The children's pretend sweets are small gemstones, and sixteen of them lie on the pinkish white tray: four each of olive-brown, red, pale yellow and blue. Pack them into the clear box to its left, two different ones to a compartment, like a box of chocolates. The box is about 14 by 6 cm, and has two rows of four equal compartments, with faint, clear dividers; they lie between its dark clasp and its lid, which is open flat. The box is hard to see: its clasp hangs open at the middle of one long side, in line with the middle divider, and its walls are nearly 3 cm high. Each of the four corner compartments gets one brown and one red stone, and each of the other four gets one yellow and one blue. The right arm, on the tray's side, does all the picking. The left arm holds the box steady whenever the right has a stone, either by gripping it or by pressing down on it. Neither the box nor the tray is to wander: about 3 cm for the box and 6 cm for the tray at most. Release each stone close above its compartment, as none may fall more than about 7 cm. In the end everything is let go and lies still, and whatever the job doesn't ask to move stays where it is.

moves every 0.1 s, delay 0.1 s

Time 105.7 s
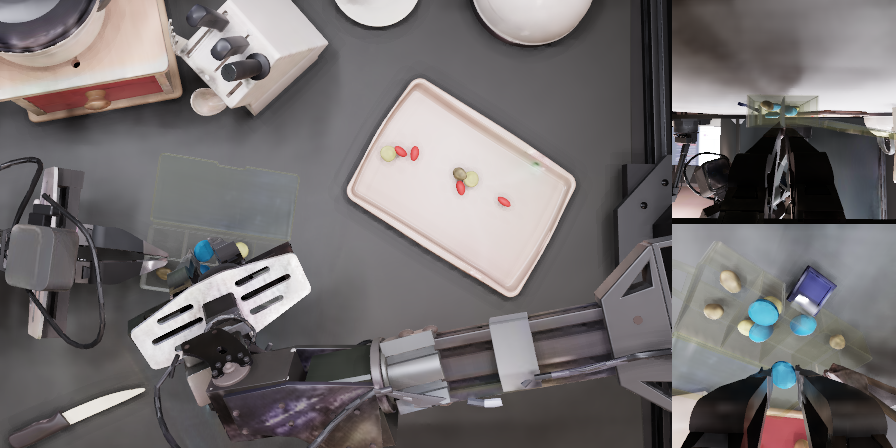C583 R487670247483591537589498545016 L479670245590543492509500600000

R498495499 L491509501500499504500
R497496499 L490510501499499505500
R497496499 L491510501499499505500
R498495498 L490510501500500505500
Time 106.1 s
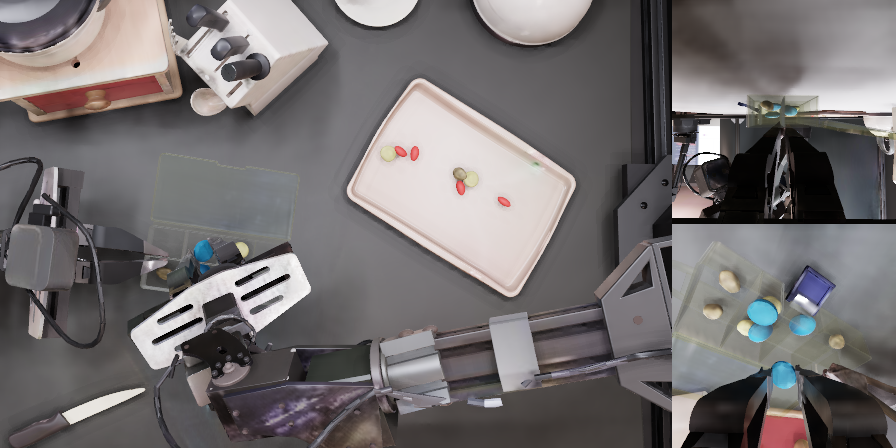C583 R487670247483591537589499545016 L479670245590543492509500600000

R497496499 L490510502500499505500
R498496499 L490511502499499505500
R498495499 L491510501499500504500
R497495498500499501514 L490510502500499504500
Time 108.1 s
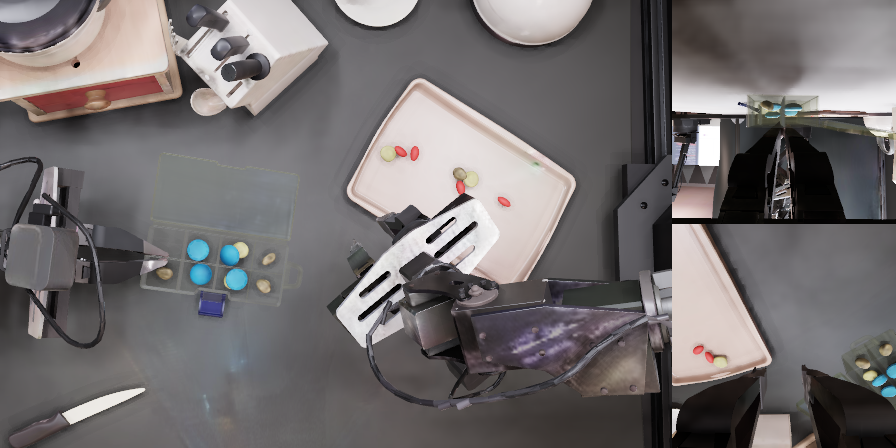C583 R530663251487597521576496565025 L479670245590543492509500600000

R572504510491491493500 L491510501500500504500
R566508509491491493500 L491510501499499504500
R560511508492491493500 L491509502499499504500
R547512506493492493500 L491509501500499504500
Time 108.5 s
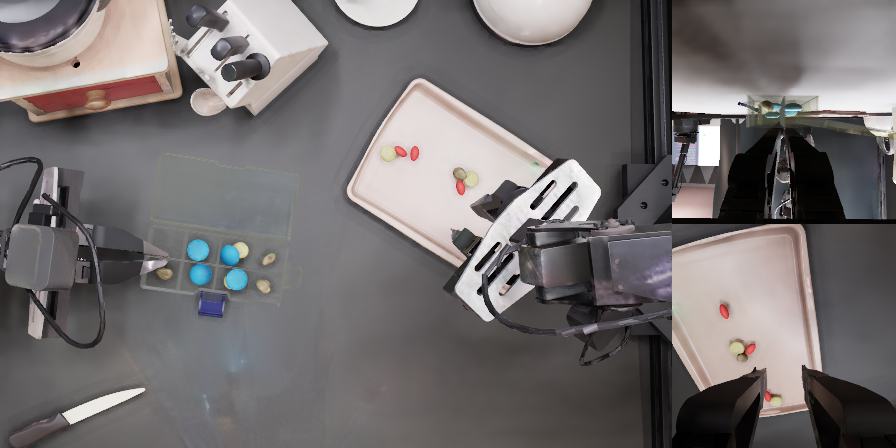C583 R554663254493599509566498575025 L479670245590543492509500600000

R536511504493493493500 L491510501500500504500
R526509503494495494500 L490511501499500505500
R520508502496497495500 L491509501499499504500
R513507501498499496500 L490511501500499505500
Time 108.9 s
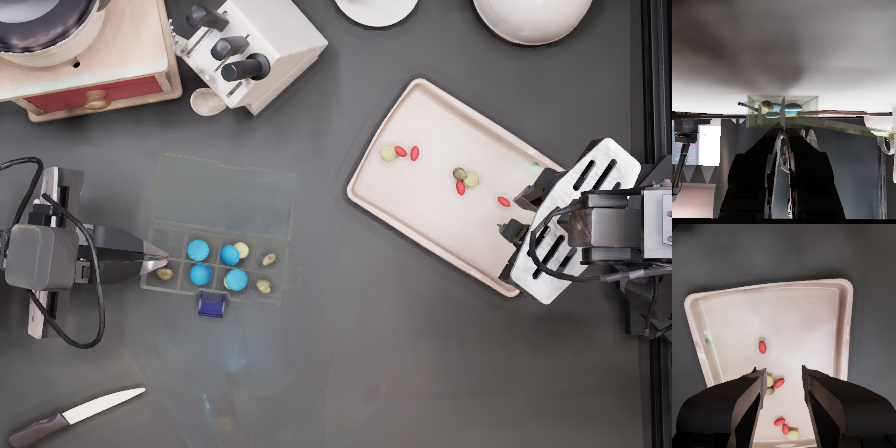C583 R564665255497600502559500581025 L479670245590543492509500600000

R509506501499500497500 L491510501500499505500
R506505501499501497500 L491510501499499505500
R505504501 L491510501499500505500
R505504501 L491510502500499504500
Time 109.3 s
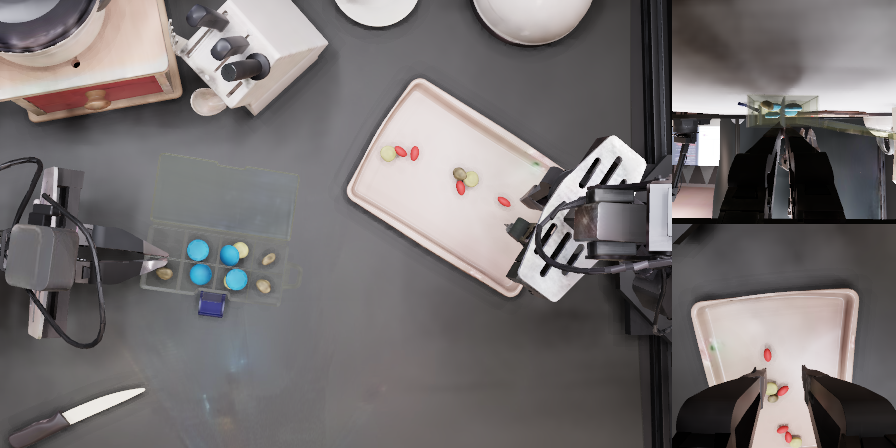C583 R566666255499600501558500581025 L479670245590543492509500600000

R504504501 L491510501500500504500
R504504501 L491510501499499504500
R504504501 L491510502500499504500
R504504501 L491509501500499504500
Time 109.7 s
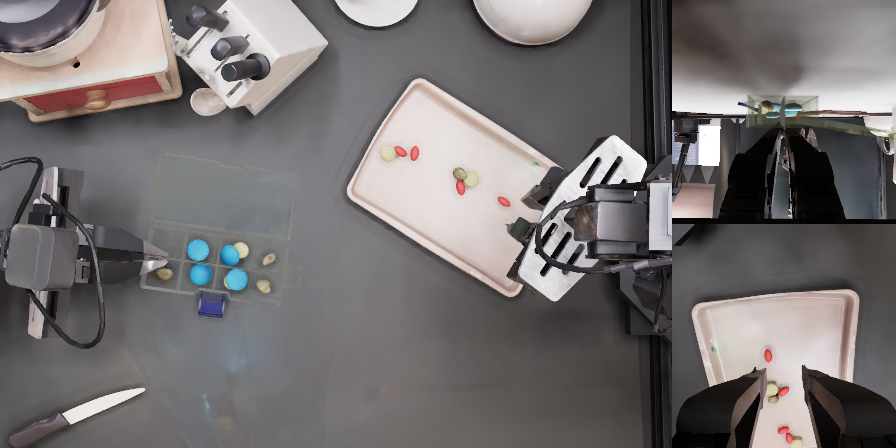C583 R566666255499600501558500581025 L479670245590543492509500600000

R504504501 L491509501499500504500
R504504500 L491509501500500504500
R503502500 L491510501500500505500
R501501500 L491510501499499505500
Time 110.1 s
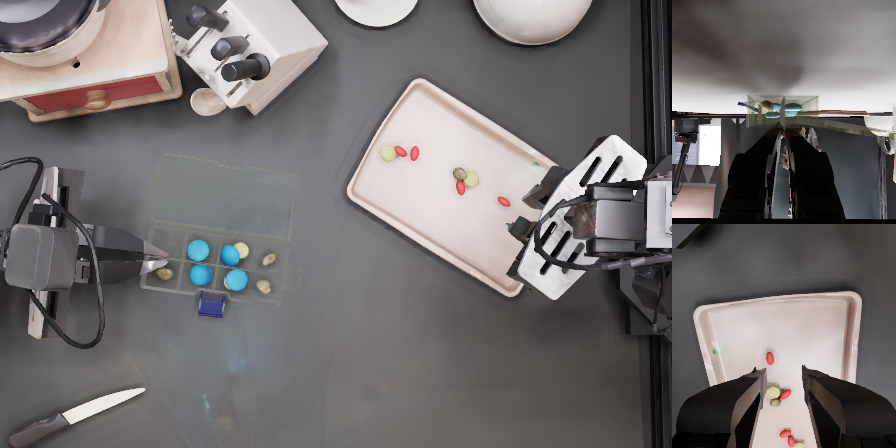C583 R567667256500600500559500581025 L479670245590543492509500600000

R501501500 L490510501499499505500
L490511501500499505500
L490511501500499505500
R500507504500500500496 L490511502499499505500
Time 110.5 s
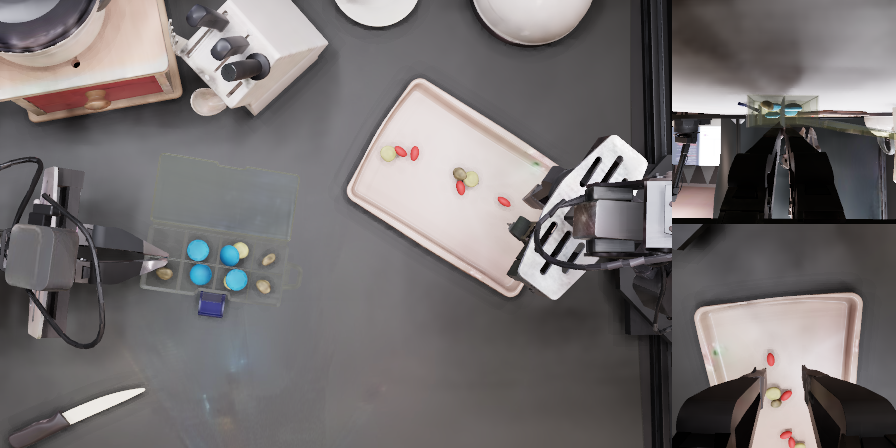C583 R567667256500600500559500581025 L479670245590543492509500600000

R499512509 L491510501499499504500
R499521512 L490510502499499505500
R499527512 L490510501500500505500
R500525508 L490511501500499505500
